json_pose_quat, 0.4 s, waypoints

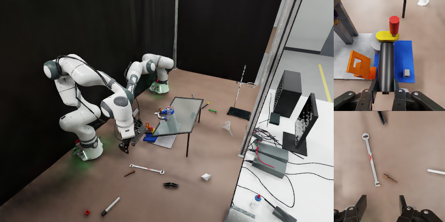R 394 -538 283, -4 5 -100, 4 -100 -6, 58. L 240 -210 90, 73 13 -67, 18 -98 1, 31. Camera 954 -1103 1122, -39 70 -60, 88 48 0
{"right": {"position": [0.394, -0.538, 0.283], "rotation": [0.027, -0.999, -0.018, 0.019], "gripper": 0.058}, "left": {"position": [0.240, -0.210, 0.090], "rotation": [0.032, -0.910, -0.084, -0.404], "gripper": 0.031}}

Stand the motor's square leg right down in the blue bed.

{"right": {"rotation": [0.023, -0.999, -0.021, 0.017], "gripper": 0.057}, "left": {"position": [0.243, -0.210, 0.079], "rotation": [0.034, -0.909, -0.083, -0.406], "gripper": 0.000}}
